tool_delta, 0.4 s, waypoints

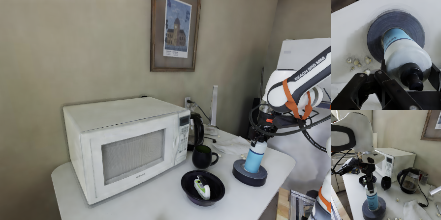R 452 350 675, -2 99 13, -96 2 -30, 59. Camera 544, 1 28 96, 100 -4 0

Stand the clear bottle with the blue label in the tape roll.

R498500526501501500461
